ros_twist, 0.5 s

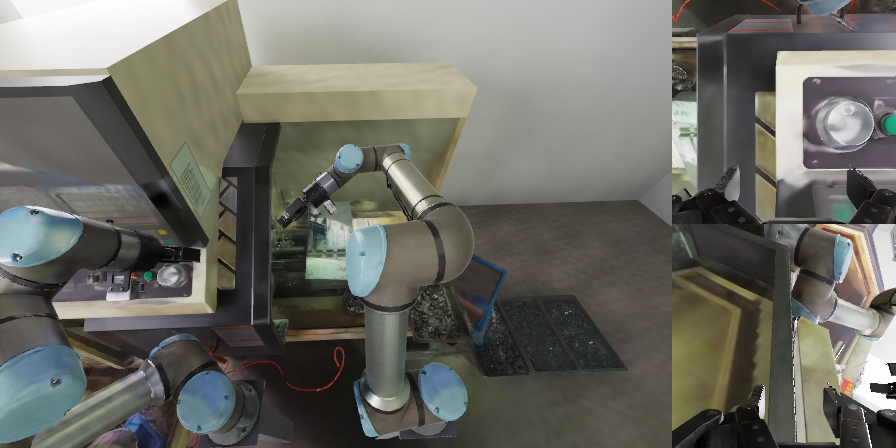R 456 130 664, -54 77 -36, -56 0 83, 51. L 258 340 762, 49 -2 -87, 2 100 -1, 88. Camera -108 -28 1266, 68 -2 -74, -4 -100 -1

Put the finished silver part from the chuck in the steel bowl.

right_twist: {linear: {x: 0.102, y: 0.020, z: -0.114}, angular: {x: -0.09, y: -0.36, z: 0.13}}
right_gripper: {position: 0.051}
left_twist: {linear: {x: 0.000, y: 0.000, z: 0.000}, angular: {x: 0.00, y: 0.00, z: 0.00}}
left_gripper: {position: 0.088}
